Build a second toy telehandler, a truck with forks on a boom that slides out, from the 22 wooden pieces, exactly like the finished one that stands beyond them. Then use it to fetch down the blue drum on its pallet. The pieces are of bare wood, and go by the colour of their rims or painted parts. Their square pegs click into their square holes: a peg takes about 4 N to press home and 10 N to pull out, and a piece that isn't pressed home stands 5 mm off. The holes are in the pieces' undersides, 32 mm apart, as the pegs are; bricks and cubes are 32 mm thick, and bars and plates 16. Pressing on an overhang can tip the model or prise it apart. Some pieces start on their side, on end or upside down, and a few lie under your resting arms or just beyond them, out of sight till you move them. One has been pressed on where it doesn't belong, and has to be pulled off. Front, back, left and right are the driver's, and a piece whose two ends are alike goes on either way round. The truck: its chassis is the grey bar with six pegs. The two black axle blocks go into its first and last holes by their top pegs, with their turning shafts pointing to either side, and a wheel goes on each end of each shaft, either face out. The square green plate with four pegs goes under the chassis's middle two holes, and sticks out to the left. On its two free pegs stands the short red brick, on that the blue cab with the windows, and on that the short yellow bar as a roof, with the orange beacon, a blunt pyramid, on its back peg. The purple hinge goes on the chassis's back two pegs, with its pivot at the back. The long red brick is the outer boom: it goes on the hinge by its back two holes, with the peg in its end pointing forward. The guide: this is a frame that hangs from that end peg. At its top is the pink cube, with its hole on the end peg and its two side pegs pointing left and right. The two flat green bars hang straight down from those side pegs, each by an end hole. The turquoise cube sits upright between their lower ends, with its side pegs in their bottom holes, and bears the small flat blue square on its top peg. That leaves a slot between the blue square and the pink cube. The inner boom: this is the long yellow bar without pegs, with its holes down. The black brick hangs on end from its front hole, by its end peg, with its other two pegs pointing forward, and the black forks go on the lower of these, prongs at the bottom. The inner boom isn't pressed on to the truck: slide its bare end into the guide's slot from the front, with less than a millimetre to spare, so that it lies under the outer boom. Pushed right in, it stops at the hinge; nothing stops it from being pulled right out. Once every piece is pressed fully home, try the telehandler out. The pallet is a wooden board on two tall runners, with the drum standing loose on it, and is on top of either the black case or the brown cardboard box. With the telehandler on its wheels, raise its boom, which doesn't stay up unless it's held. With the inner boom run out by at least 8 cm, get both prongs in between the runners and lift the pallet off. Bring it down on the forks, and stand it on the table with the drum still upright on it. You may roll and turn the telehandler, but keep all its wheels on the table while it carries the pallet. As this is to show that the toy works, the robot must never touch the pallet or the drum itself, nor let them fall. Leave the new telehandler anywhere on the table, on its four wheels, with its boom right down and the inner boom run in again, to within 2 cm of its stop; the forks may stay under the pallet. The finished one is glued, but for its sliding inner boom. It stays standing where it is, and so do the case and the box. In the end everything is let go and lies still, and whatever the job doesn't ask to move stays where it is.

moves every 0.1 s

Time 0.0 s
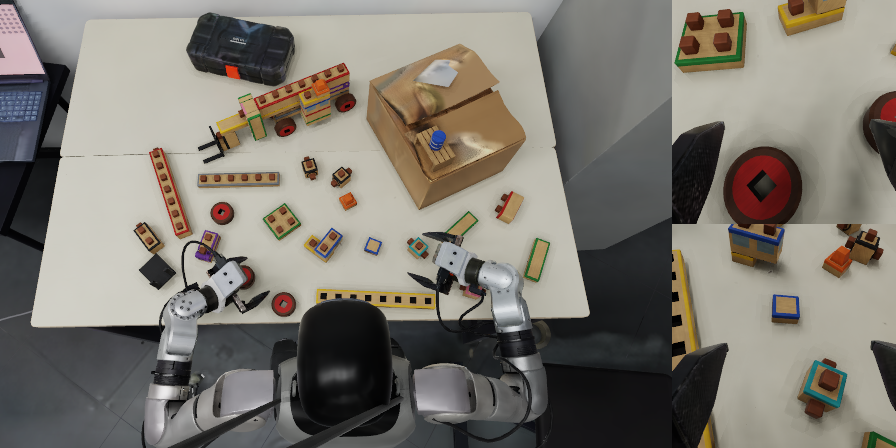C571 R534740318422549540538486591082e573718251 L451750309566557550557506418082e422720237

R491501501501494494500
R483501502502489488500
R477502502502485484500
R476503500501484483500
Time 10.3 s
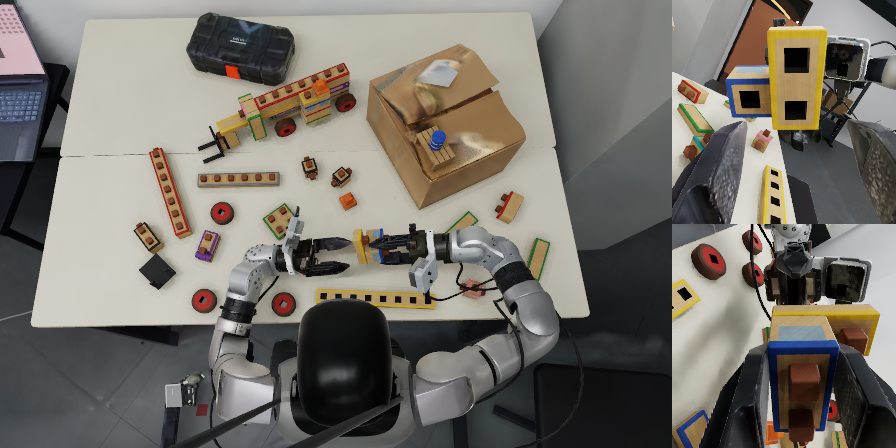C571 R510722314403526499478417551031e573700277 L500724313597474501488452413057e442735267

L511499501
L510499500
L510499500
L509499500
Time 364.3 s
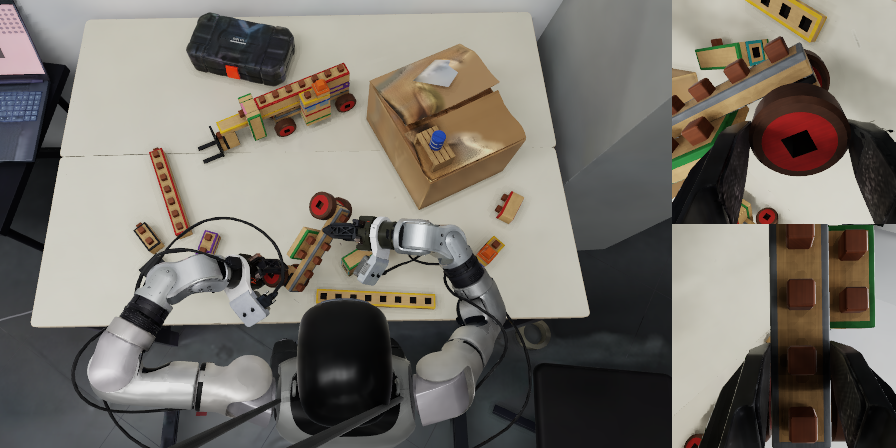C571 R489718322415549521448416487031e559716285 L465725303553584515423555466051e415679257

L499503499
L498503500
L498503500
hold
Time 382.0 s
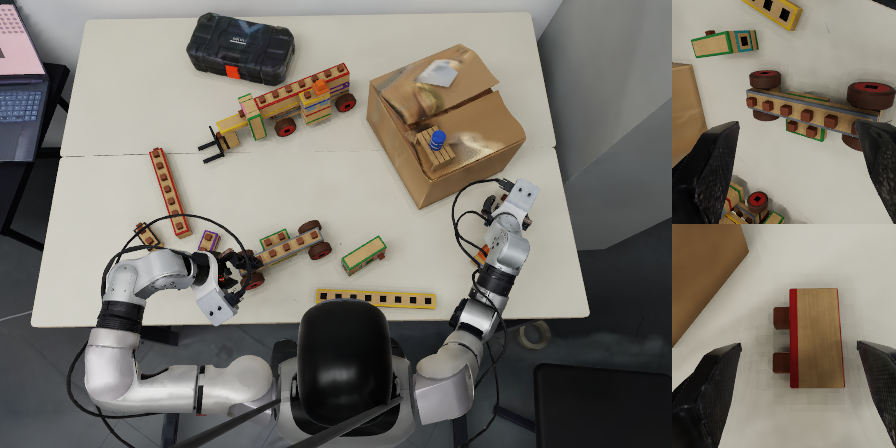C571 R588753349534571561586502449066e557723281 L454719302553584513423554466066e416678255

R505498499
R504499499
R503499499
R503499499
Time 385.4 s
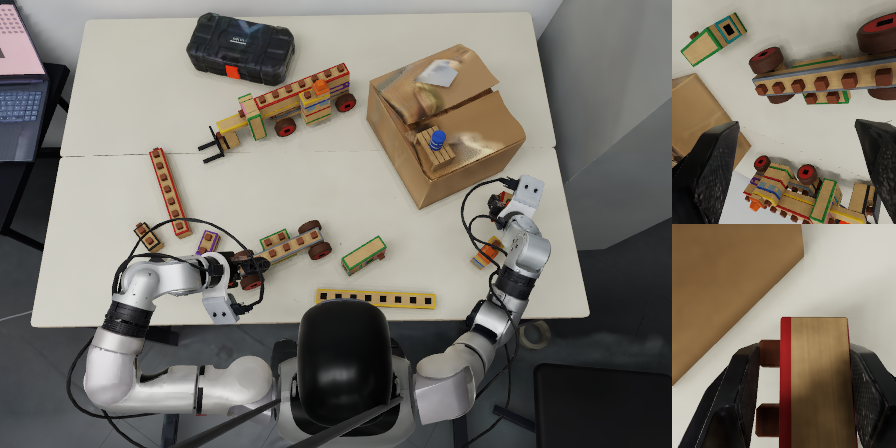C571 R581745348507572569594518472042e563718279 L455720306542586530410543503066e416677254

R472487492502488510490 L501501506511508507500
R470487492502488510490 L501501506512508507516
R467488490502487512490 L501500507513509508516
R470490491502489511490 L500500506512508508509
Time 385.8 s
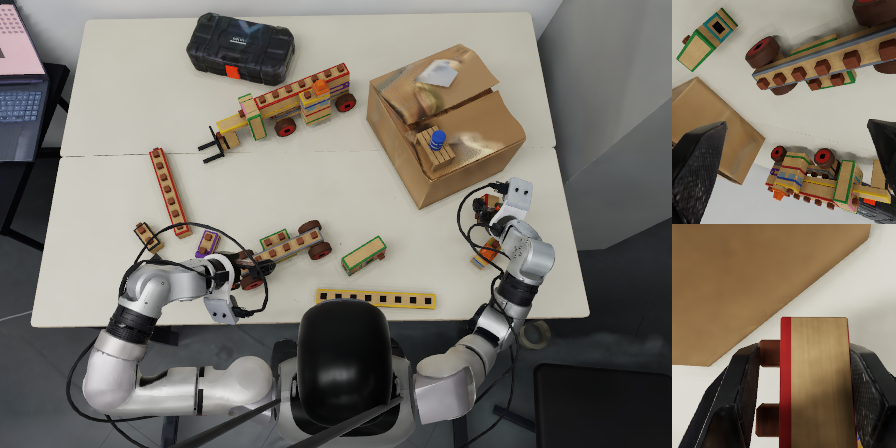C571 R571741345488571570595529487042e564719277 L456720308539584537408535518080e416677253

R468490491502488511490 L501500507512508507500
R463491491501487511490e505500493 L501501508513509508500
R465493491501488511490e506499493 L501501508512508507500
R461493491501487512490 L501501508513508507500
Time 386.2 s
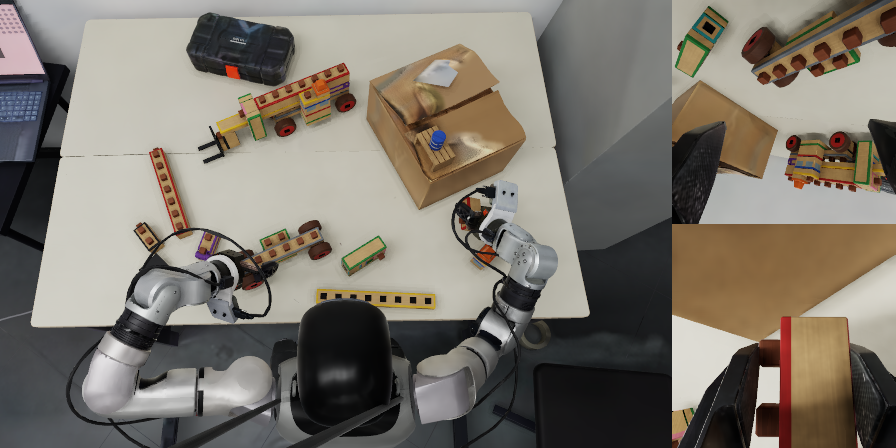C571 R560739343471568568592539500042e565719276 L457721310537582544408525531081e416677252

R460493492501486512490 L501501509513508508500
R462493491501487511490 L501502508512508508500
R461493491500487510490 L502504508511508507500
R458494491500487511490 L502504508512509507500
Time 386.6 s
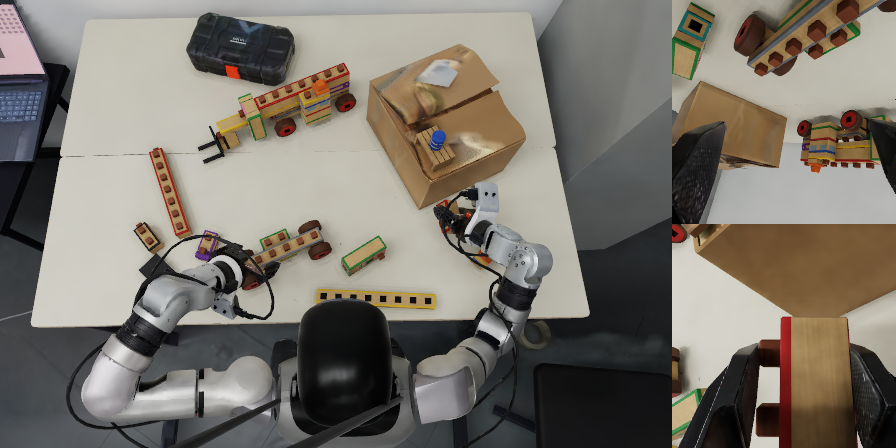C571 R547737340455563563586548514042e564720276 L458721312536578552410514542081e416676251

R458494490500487511490 L502504509512508508500
R457494491500487511490 L502504509512508508500
R457493491500487511490 L503505509512508507500
R455494491500486511490 L504505510512509507500
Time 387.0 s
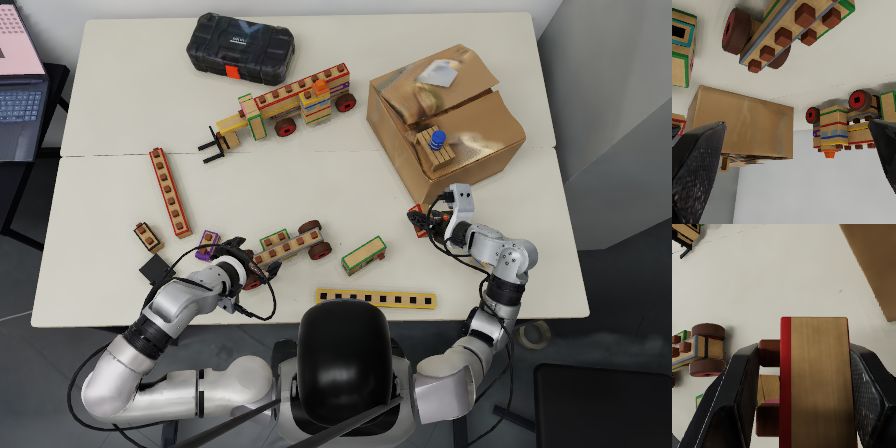C571 R534737338441559555579556525042e562721277 L458723315535574558413502550081e416676251

R470495493500491508490e502499499 L503503508509507506500
R470494494500491508490e503498499 L503503508508507506500
R465494493499491509490 L504505508509507506500
R456494492498488511490 L505507510511508507500
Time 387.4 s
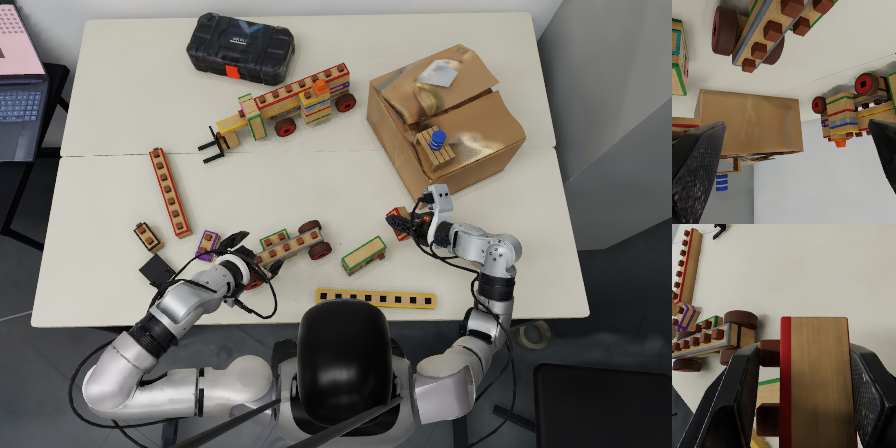C571 R521736335429553546570563535042e561722278 L459725318535569563418490557081e416677252

R469494494499492508490 L504504508509506505500
R471495494499493508490e501497503 L503501505506504503500
R466495493498492509490e500497504 L501499502503502502500
R458494492498489510490
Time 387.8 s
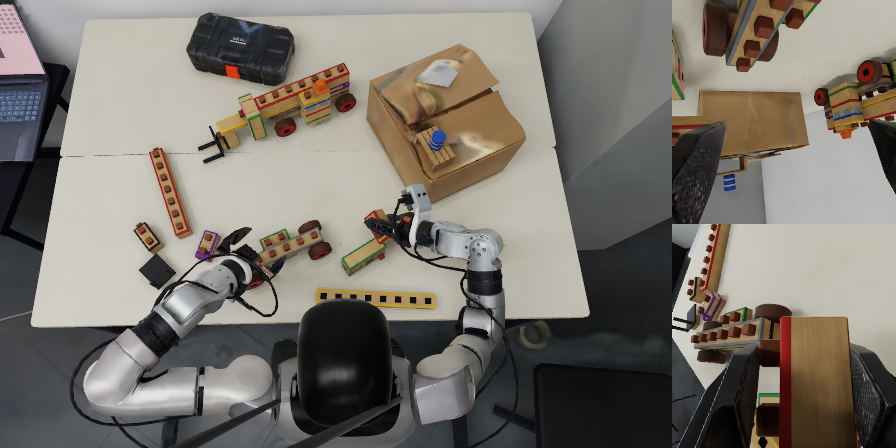C571 R509735333421549537561568541042e559722280 L460725319536567565421485559081e416677253

R468494494498492509490
R471495495498493508490
R468496495498493507490
R460494495498491508490
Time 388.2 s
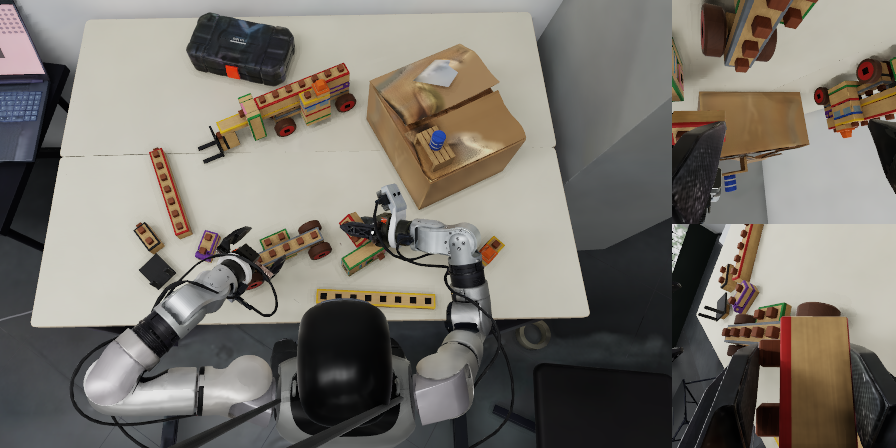C571 R497734331414542527550573546042e554722283 L460725319535567566421484559081e416678253

R474496497498494506490e492497509
R474496497497494505490e492496509
R468495495497493506490
R457491493497491510490
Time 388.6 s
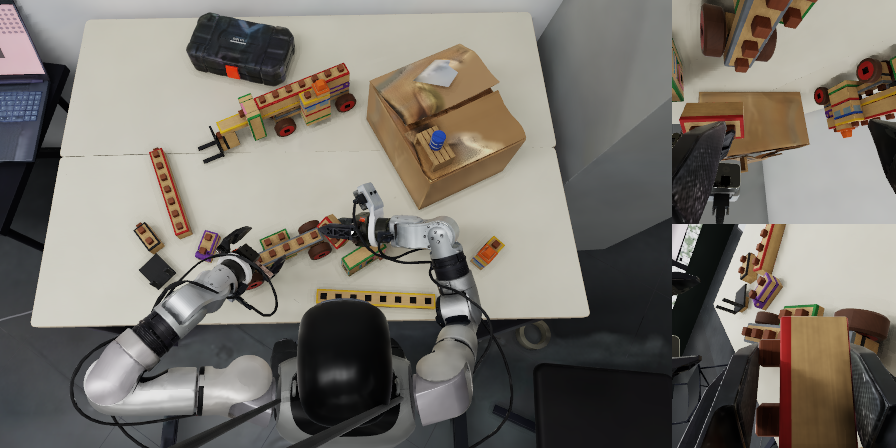C571 R485733329409538518542577549042e550722287 L460725319535567566421483559081e416678253

R472495496497494507490
R474496498498495505490
R468494497497494505490
R462493495497493507490
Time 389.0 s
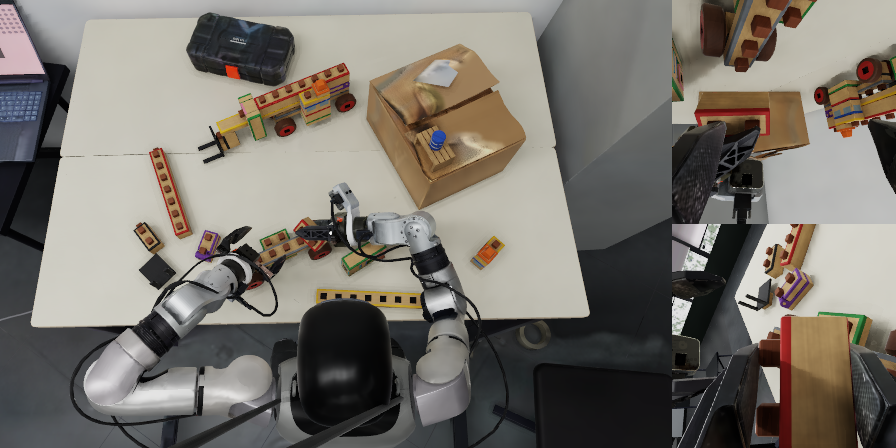C571 R474732327406533509533580550042e543721290 L460725320535566566421483559081e416678253

R474496498497495505490
R478497499498496504490
R479495499498497504490
R479495498498497504490
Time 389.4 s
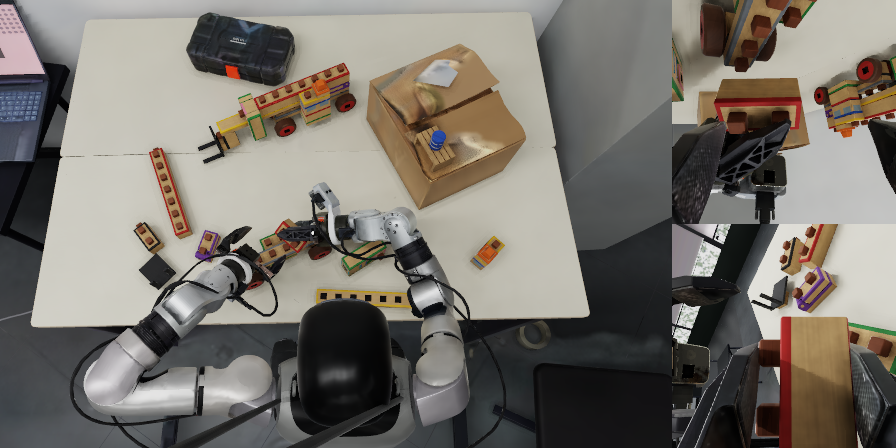C571 R465732326405531503528582551042e537719292 L460725320535566566421483559081e416678253

R484495499498498503490
R486495500499498503490
R488495499499498503490
R489495499499499503490
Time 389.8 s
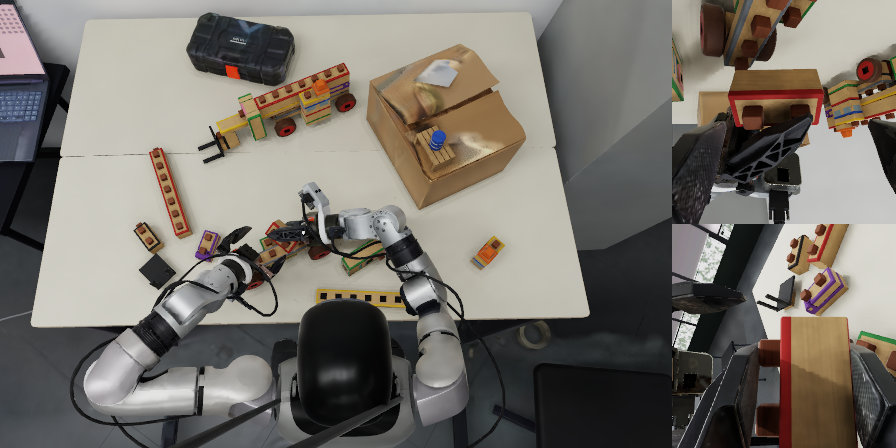C571 R461732326405530500526582551042e534718294 L460725320535566566421483559081e416678253

R490495499498499503490
R490494500498499503490
R490494500499499503490
R492494500499499503490
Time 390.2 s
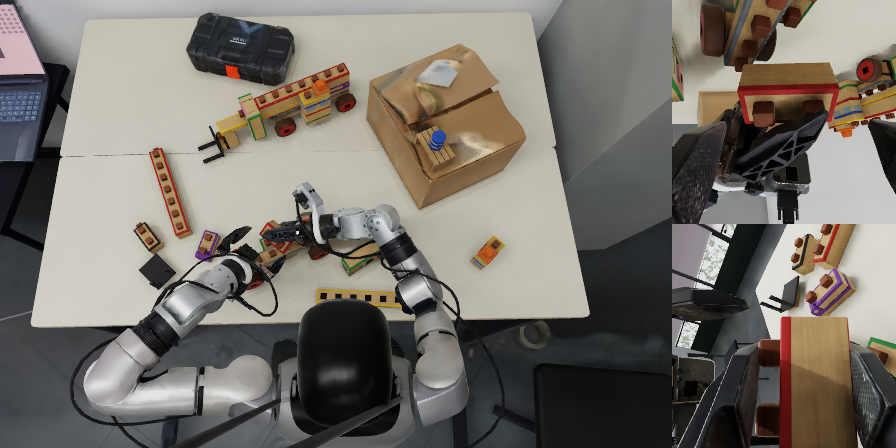C571 R458731325404529499524583550042e532717294 L460725320535566566421483559081e416678253

R495494500
R497495500
R498495499
R498494499
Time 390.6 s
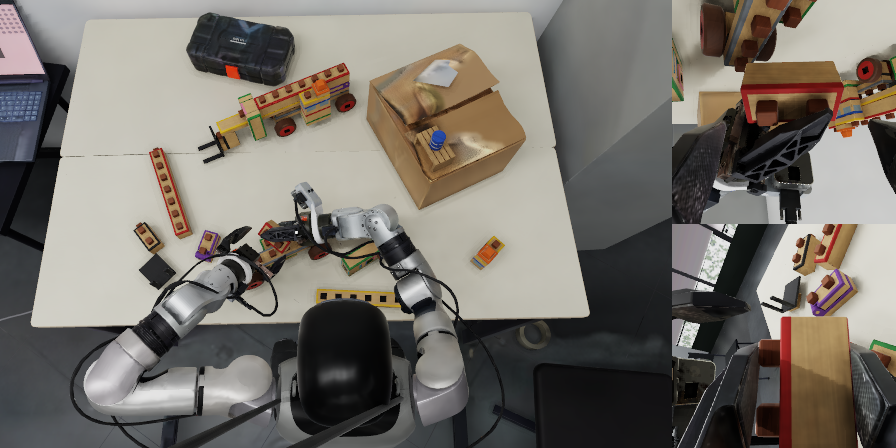C571 R458731326404528499524583550042e531716294 L460725320535566566421483559081e416678253

R498495499
R498496499
R499497499
R500497500
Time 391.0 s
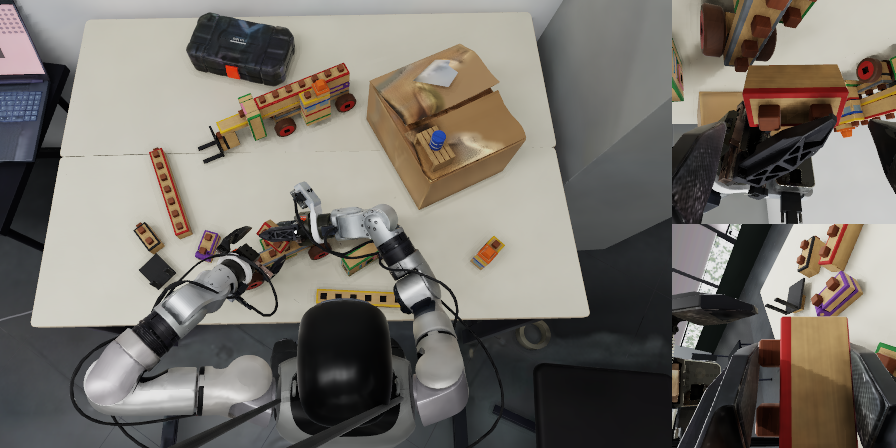C571 R457730325404527498522584550042e531716294 L460725320535566566421483559081e416678253

hold
hold
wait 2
L503506505499501499500
L505510508
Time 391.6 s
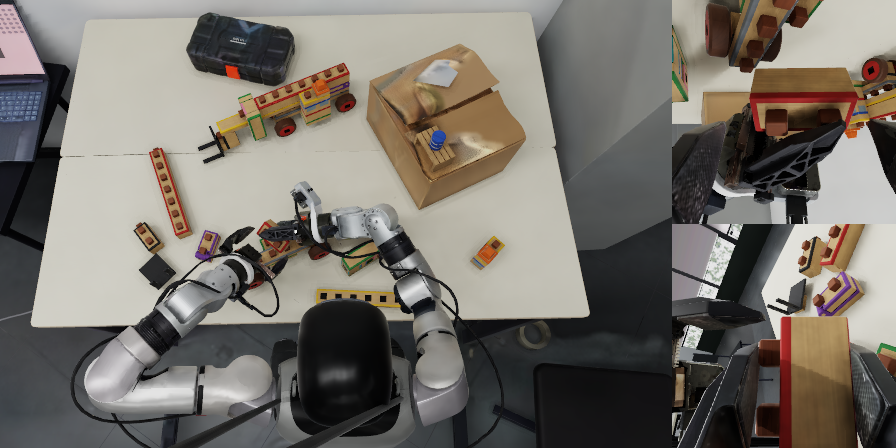C571 R457730325404527498522584550042e531716294 L462726320537567564422484561081e416678255

L505512510
L501509511
L501507509
L500506508
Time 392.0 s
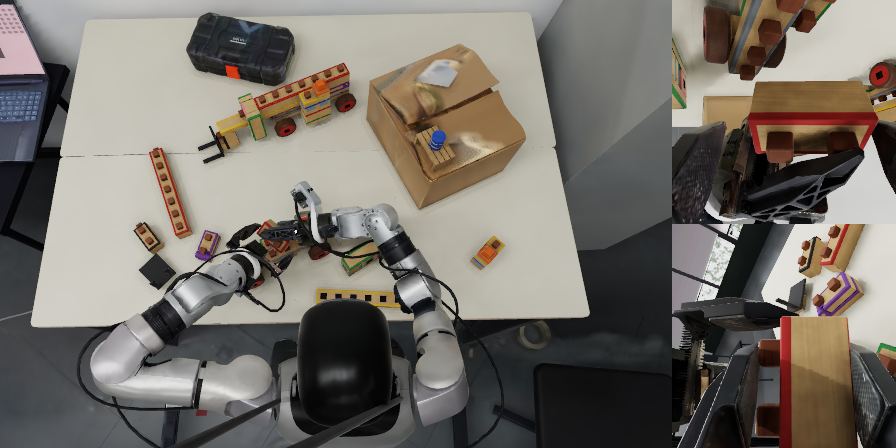C571 R457730325404527498522584550042e531716294 L463730322538567564423485562081e415681260

L500505508
L500505508
L500505507
L500504505
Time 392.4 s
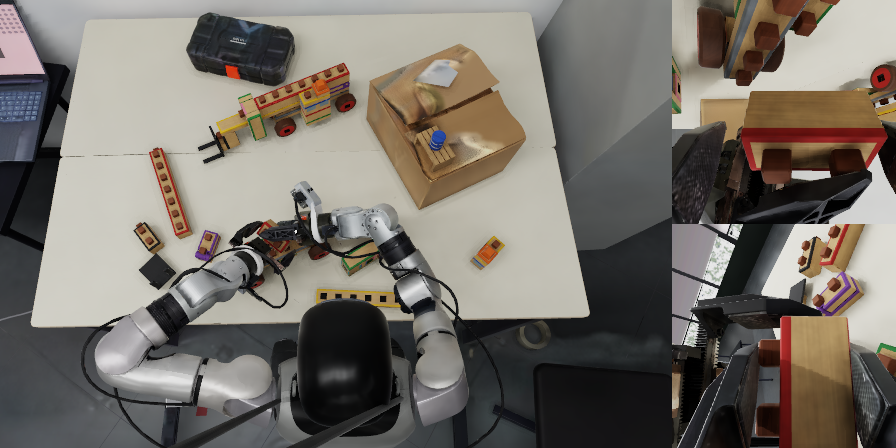C571 R457730325404527498522584550042e531716294 L464732324537567564423485561081e415682263

L499501504
L498499503
L498499502500499500460
L499499501500500500460
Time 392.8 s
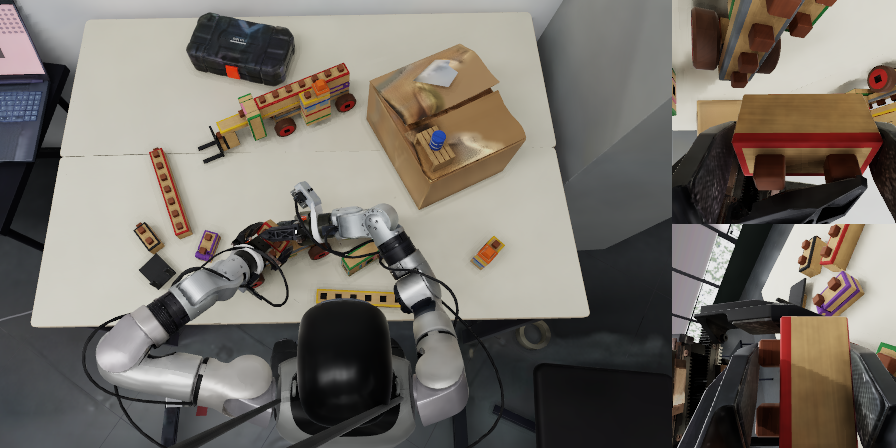C571 R457730325404527498522584550042e531716294 L464732325536567565422484560065e416683263

L500499501500500500460
L501499500500501499460
L501499500500501499460
L501499500500500499460
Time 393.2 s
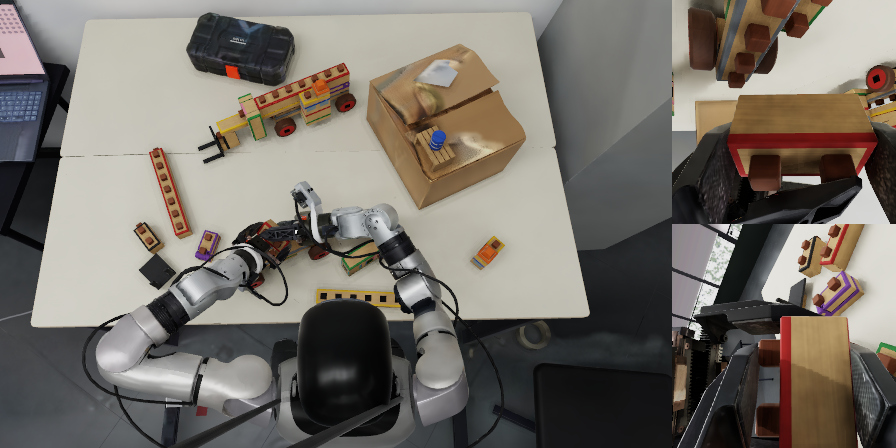C571 R457730325404527498522584550042e531716294 L463732325536567565422484560063e416683263

hold
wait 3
R499501500500500500516
R500501500500500500516
R500501499500500500513
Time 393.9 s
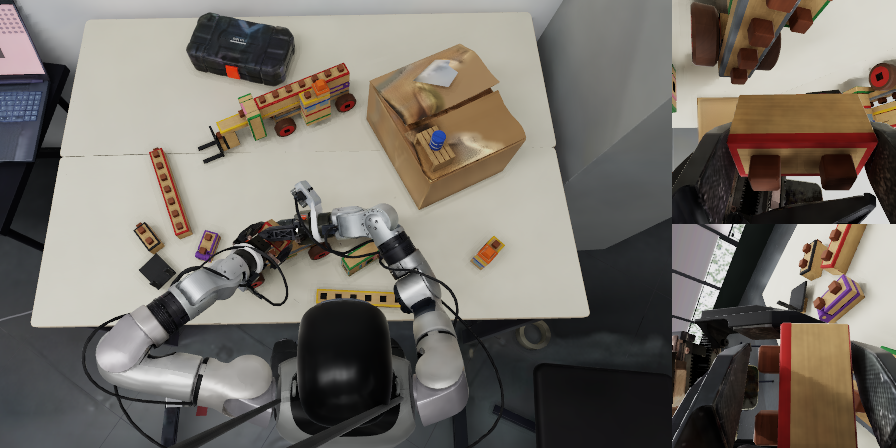C571 R457730326403526499522584550056e531716294 L464732325538567564422485561063e416683263

R500502498 L498501500
R500502498 L498501500
R500502499
hold
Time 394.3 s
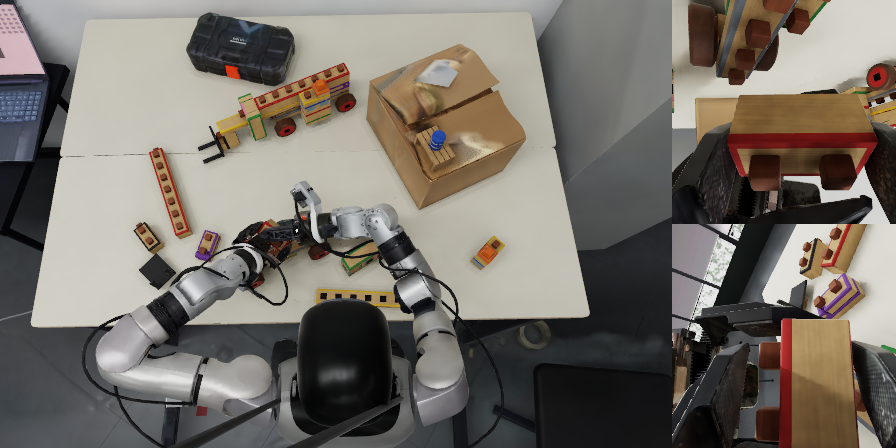C571 R457730326403526498522584550057e531716295 L464732326537567565422484560063e415683263

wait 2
R505497505
R510493510
R513489514
R513488515
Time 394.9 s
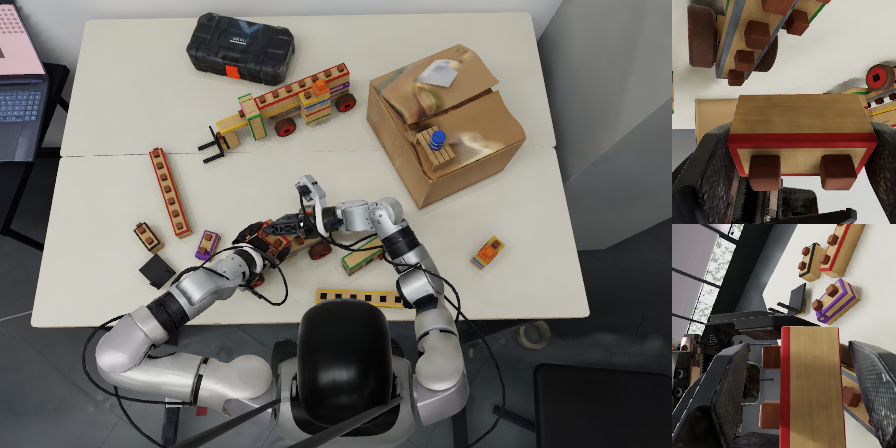C571 R460727329404526498522584550057e532713296 L464732326537567565422484560063e415683263

R509492510
R505497505
R502499501
R501499502
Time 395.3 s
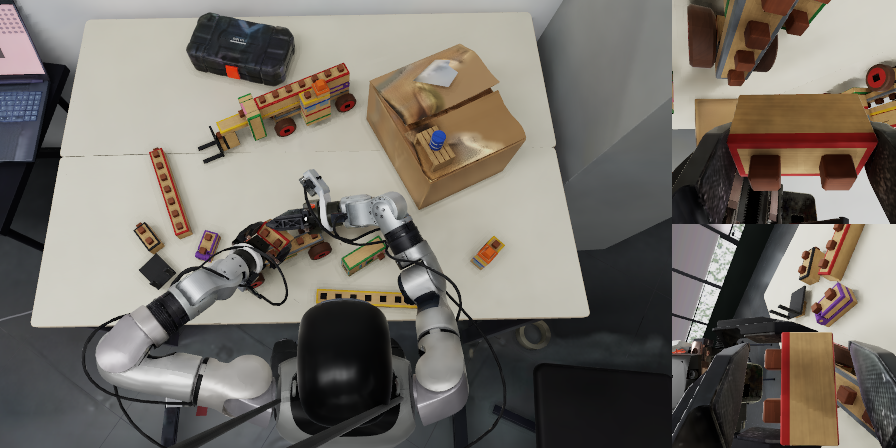C571 R462726330404526498522584549057e533711297 L463732326537567565422484560063e415683263

R501499502
R501499502
R501499502
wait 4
R512494504
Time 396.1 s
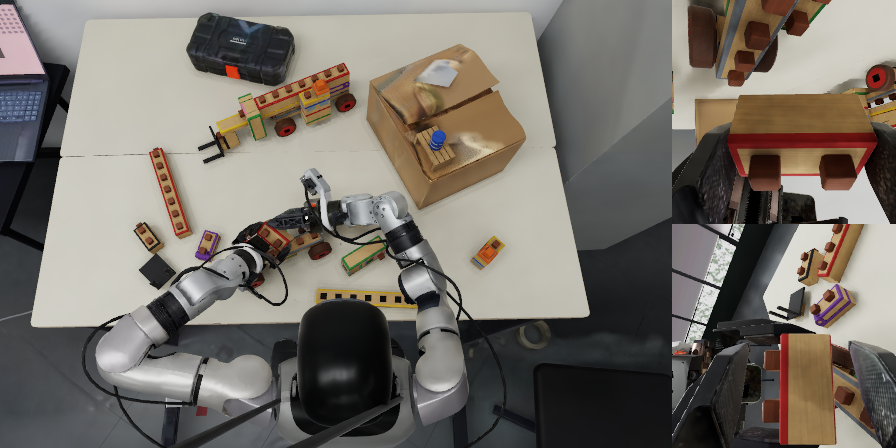C571 R462726331404526499522584550057e534711297 L463732325537567565422484560063e416683263

R523489508
R534487506 L500493501497494499490
R536487501 L498486502493488499490
R528490497498498502500 L500485501492488498490
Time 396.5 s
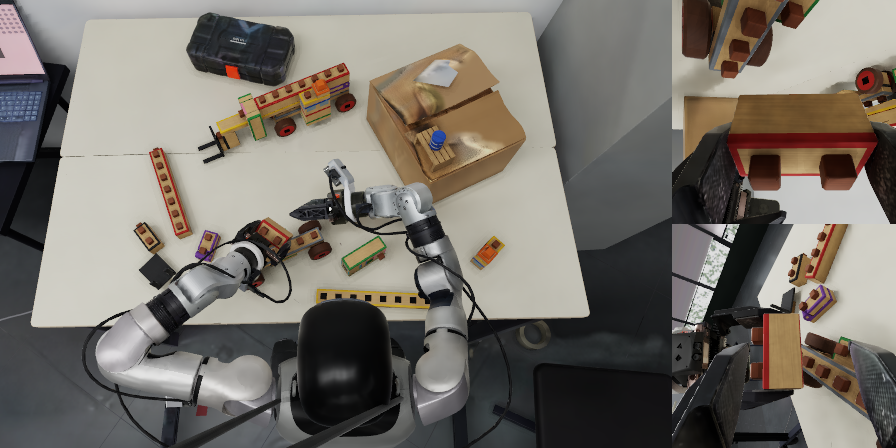C571 R474722334404528500524583550057e541708298 L463729326531569565417486554063e416682264

R527491492498498502500 L500489500491487497490
R532493490498498502500 L499491500491486497490
R529493491 L500491501492488498490
R514494493499498502500 L499493501491486498490
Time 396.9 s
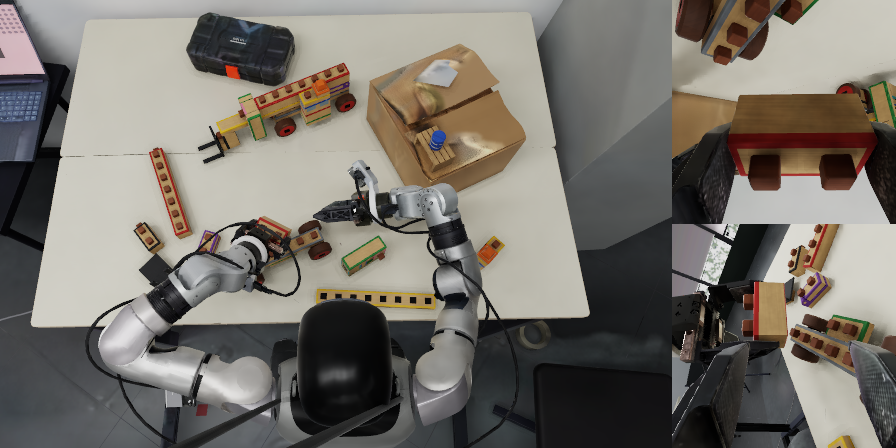C571 R485721332404529499524583550057e547708296 L462726326522575562409492541063e417681268

R503496495 L499493502490483497490
R500497497 L499494501489481497490
R500497498 L498497501488480497490
R500498499 L498501501488479497490
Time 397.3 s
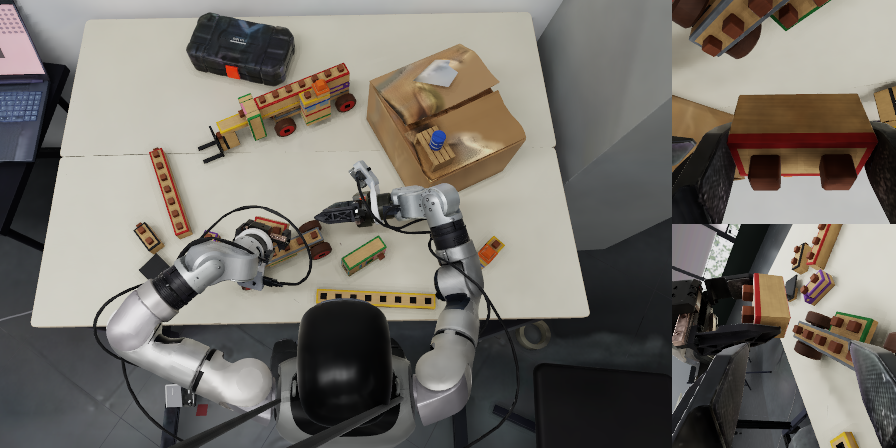C571 R485720332404528498523583550057e548707296 L462725327510582557402497521063e419681273

R500498499e506497499 L498502502488479496490
R501499499e506496499 L498506502488479496490
L498508503488479496490
L499512503489479497490
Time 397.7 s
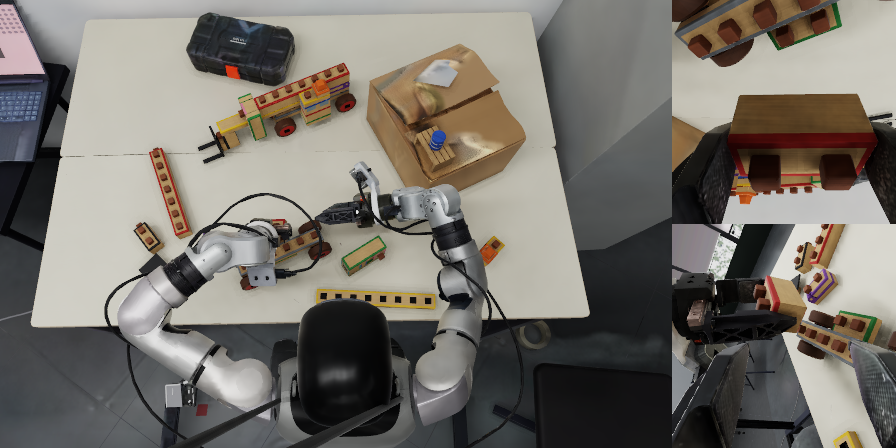C571 R485720331404527497522584549057e549707296 L461728327500589545400501496063e422682278

L499514503489479497490
L499519503489479497490
L498521503490480497490
L499515503493486498490
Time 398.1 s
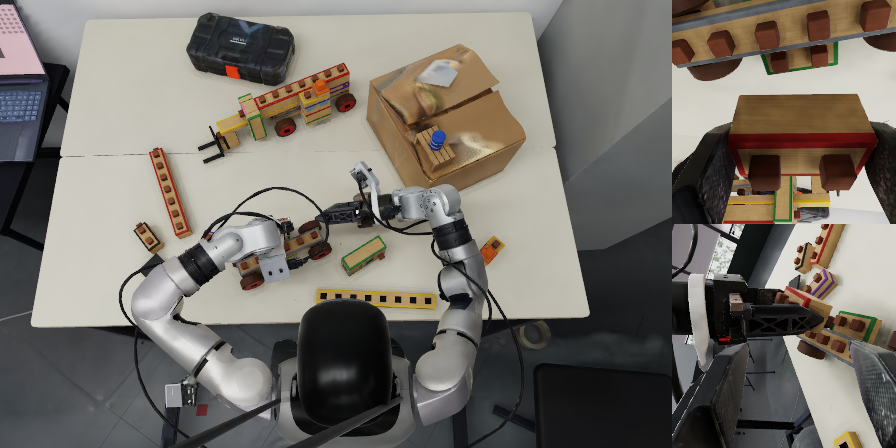C571 R485720331404527497522584549057e549707296 L460735328492594533404501473063e425685283

L499512503496490499490
L500511502497493499490
L501511502497494499490
L502509503498495499490
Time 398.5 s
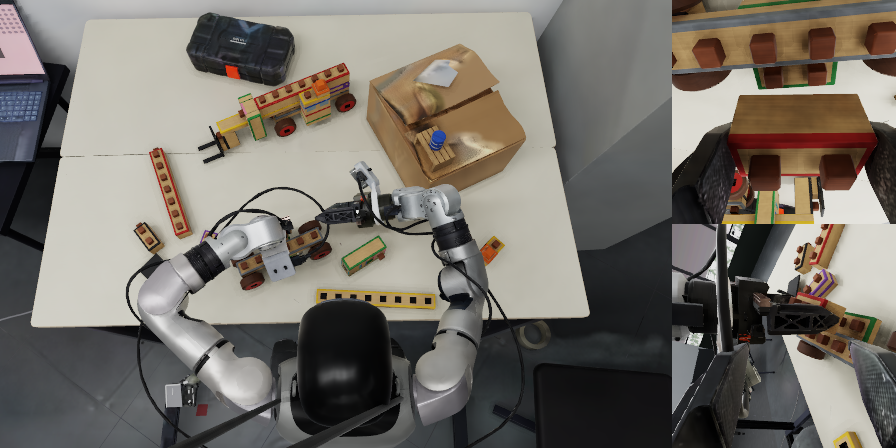C571 R485720331404527498522584549057e549707296 L459739328490596527406500465063e426687285

L502507502498495498490
L502507502498495498490
L502506502498496499490
Re504496500 L503506502498496499490
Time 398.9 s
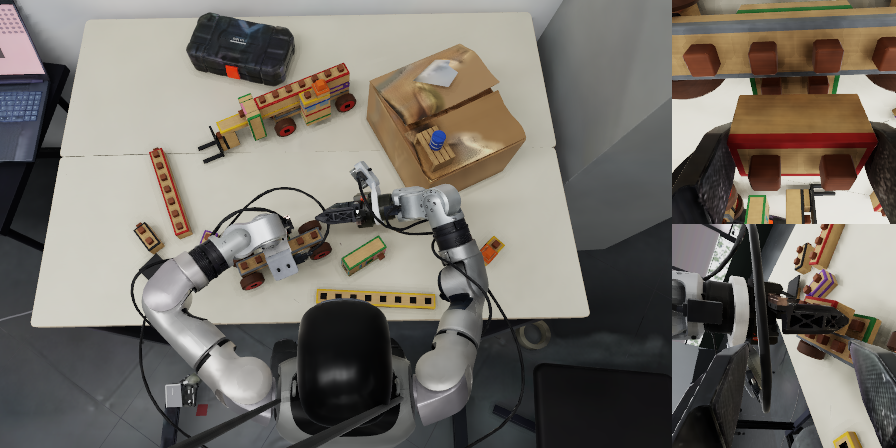C571 R485720331404527498522584549057e550706296 L459743328489597524408500460063e427688286

Re504496500 L502504502499497499490
L502501502
L502499502
L503498501
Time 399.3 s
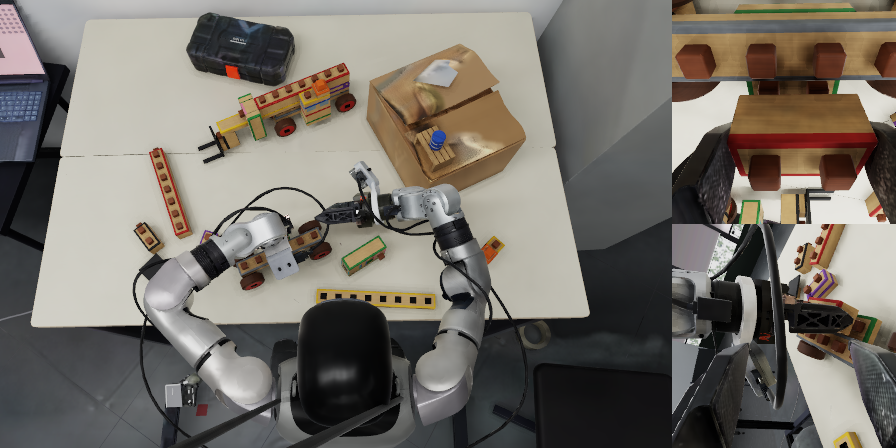C571 R485720331404527498522584549057e550705296 L459744328489597522409499458063e427689286

L503498501
L503498501
L503498501
L502498501
L502498502
L501498501
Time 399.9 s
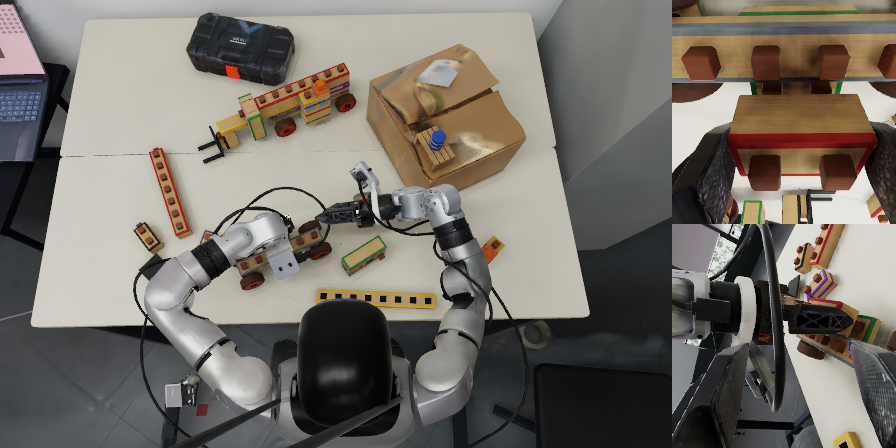C571 R485720331404527498522584549057e550705296 L459744328489597522409500458063e428689286

L501499501
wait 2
L500503500
L499507500
L499508500
